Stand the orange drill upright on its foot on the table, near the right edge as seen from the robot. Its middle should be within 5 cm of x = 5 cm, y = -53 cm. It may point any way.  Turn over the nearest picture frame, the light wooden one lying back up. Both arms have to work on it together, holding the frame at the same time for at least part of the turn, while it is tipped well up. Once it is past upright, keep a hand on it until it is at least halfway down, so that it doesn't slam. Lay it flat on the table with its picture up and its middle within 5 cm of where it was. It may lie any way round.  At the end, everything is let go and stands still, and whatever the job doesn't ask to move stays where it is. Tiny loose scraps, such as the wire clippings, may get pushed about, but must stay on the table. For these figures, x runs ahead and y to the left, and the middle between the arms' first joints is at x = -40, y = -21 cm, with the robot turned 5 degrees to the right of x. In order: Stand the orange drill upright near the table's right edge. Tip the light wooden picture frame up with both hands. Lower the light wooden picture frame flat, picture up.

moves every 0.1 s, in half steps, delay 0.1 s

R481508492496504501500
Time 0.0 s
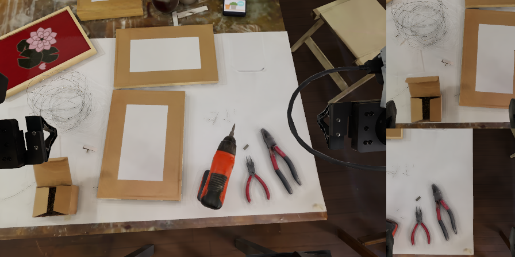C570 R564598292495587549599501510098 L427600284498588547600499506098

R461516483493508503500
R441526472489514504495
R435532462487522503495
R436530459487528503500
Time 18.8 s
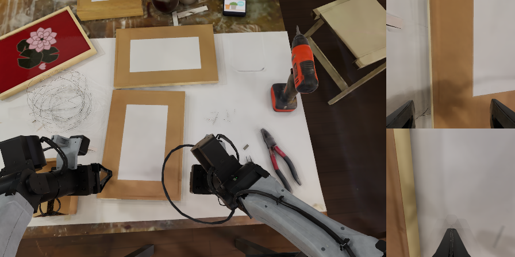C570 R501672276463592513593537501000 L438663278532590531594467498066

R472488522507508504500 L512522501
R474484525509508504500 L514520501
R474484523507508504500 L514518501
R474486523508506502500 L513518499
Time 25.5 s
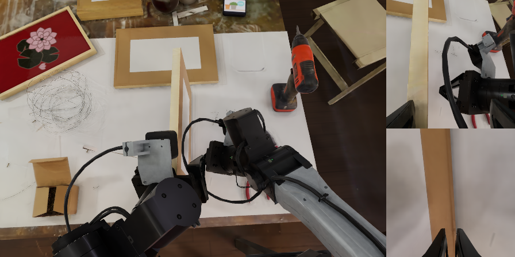C570 R506654288448583521584554496010 L495615277529563572592462495065

R509468539500492502508 L507542489486500507500
R511474542494492499508 L503542488486500507500
R510462554496494499500 L501542488484500507500
R507472543498492502500 L499542487484500507500
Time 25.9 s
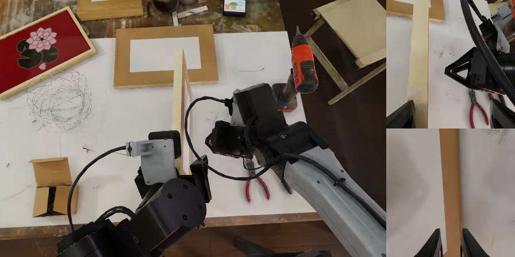C570 R508644297448582523584554497018 L496615277529563572592462496065

R504472544498492502510 L501542488484500507500
R506474546494494499510 L501542488486500507500
R505464559496494499500 L501542488486502507500
R504476546498494502500 L501542488484502507500
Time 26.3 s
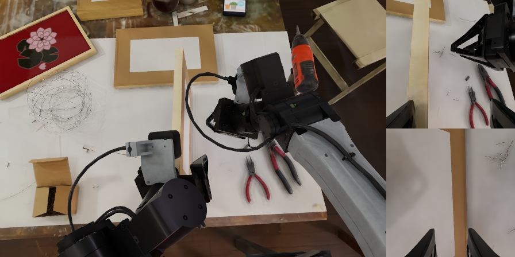C570 R509636305448582523584554497028 L496615277529563572592462496065

R504476546498494500510 L499544487484502507500
R504472546494494499510 L501542488484502507500
R503462560496496499500 L501542488484502507500
R501476548 L501542488484502507500
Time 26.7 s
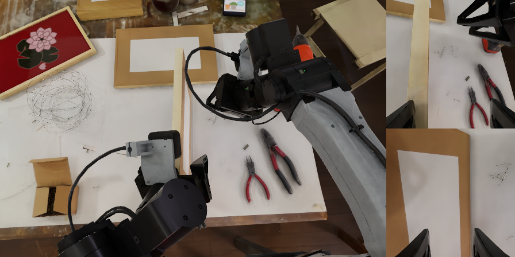C570 R510627314449583524585553498037 L496615277529563572592462496065

R495474542505500497519 L501542488484502507500
R488466536508502494519 L501542488484502507500
R488468534508504494508 L501542488484502507500
R476480523515512489514 L501542488484502507500
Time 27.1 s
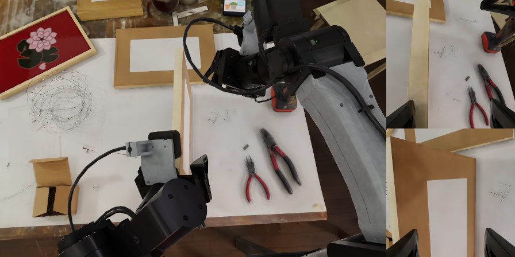C570 R510617321449581531585553501056 L496615277529563572592462496065

R462496512520518484514 L501542488484502507500
R444506504520518474521 L501542488484502507500
R444510493516520465515 L501542488484502507500
R447520500511516453512 L501542488484502507500
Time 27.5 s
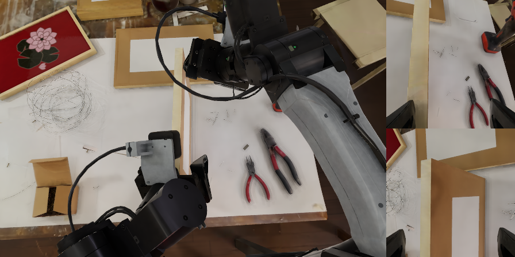C570 R501613323456579543588547504081 L496615277529563572592462496065

R454522512507514450505 L501542488484502507500
R473538518501512459500 L501542488486502507500
R487558520500512457500 L501542488486502507500
R495556513498510454500 L501544488484502507500
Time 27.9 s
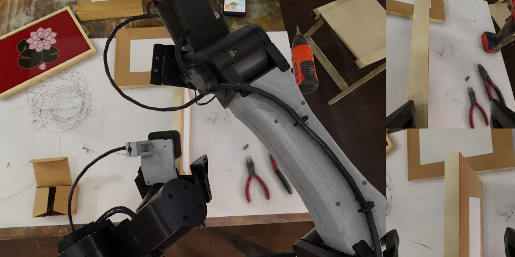C570 R492612323474584548596528503089 L496615277529563572592462496065

R493548511499506461500 L499544487484502509500
R495548511499504467500 L499544487484502507500
R502546511498504471500 L501542488484502507500
R503546507498502473500 L501542488484502507500
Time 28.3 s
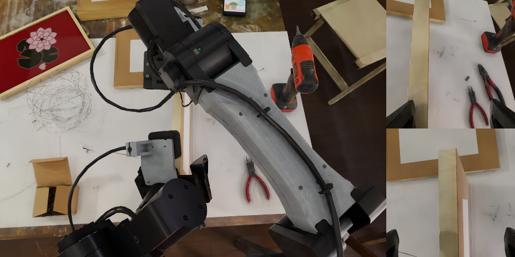C570 R491616324489586549599512501089 L496615277529563572592462496065

R499548504498500475500 L501542488484502507500
R498548502498500475500 L501542488484502507500
R498548502496500474500 L501542488484502507500
R498548502495500476500 L501542488486502507500
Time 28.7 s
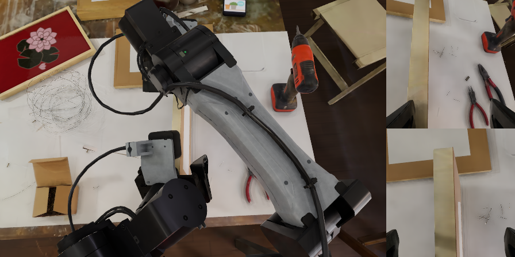C570 R491619324497586550600503500089 L496615277529563572592462496065

R500540502496500483500 L501542488486502507500
R500534502495500487500 L501544488484502507500
R500530500494500488500 L499544487484502509500
R498530500494500488500 L499544487484502507500
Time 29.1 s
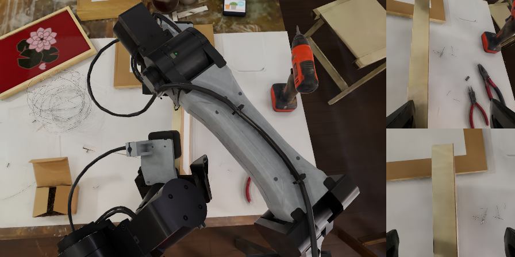C570 R491621324501586550600499499089 L496615277529563572592462496065

R498532500494500490500 L501542488486502507500
R496534499494498490500 L501542488484502507500
R496530499495498493500 L499544487484502509500
R500520498497498493500 L501542488484502507500
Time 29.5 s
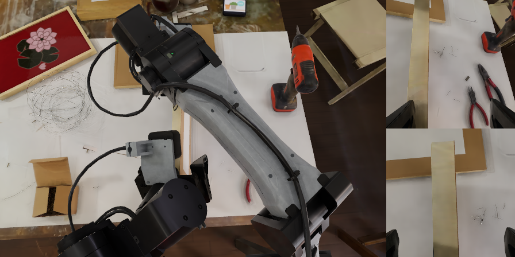C570 R490623324503587550600497499089 L496615277529563572592462496065

R503512497 L501542488484502507500
R502512498 L501542488484502507500
R502510498 L501542488486502507500
R500506498 L501542488486502507500
